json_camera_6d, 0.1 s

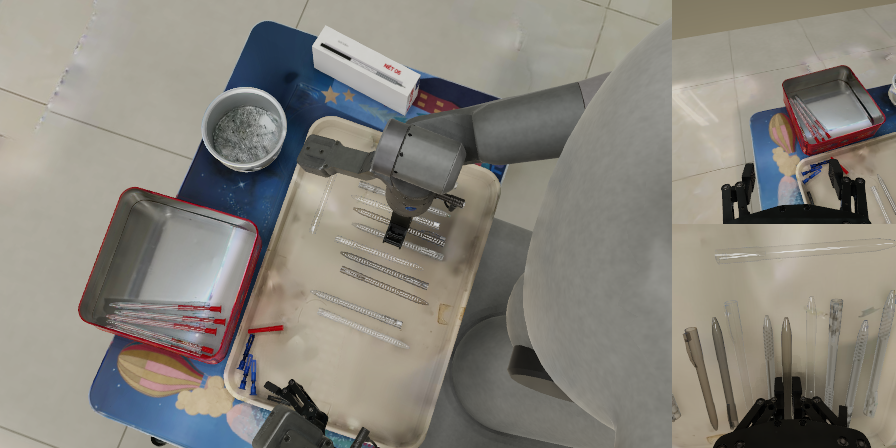R 86 2 1120, 0 27 96, 37 -89 25, 7. L -79 205 850, -72 -26 65, 52 -82 24, 70. Camera 1107, 0 -26 -96
{"right": {"position": [0.086, 0.002, 1.120], "rotation": [-0.927, -0.362, 0.098, 0.375, -0.891, 0.255], "gripper": 0.007}, "left": {"position": [-0.079, 0.205, 0.850], "rotation": [-0.466, -0.507, -0.725, 0.518, -0.821, 0.240], "gripper": 0.070}}

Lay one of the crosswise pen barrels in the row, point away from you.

{"right": {"position": [0.087, 0.000, 1.126], "rotation": [-0.931, -0.354, 0.092, 0.366, -0.899, 0.242], "gripper": 0.000}, "left": {"position": [-0.079, 0.205, 0.850], "rotation": [-0.466, -0.507, -0.725, 0.518, -0.821, 0.240], "gripper": 0.070}}
